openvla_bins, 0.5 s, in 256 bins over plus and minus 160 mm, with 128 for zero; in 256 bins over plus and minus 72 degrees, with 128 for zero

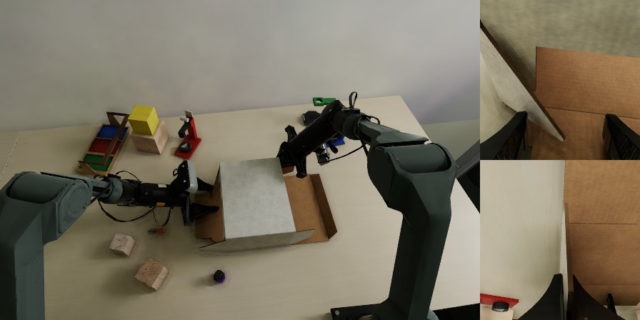R 106 15 782, -55 51 66, 10 83 -55, 2. L -79 108 774, 86 13 49, 21 80 -57, 60. Camera 723, 0 -57 -82

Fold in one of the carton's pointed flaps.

127 128 128 128 128 128 0 85 137 119 127 124 127 153
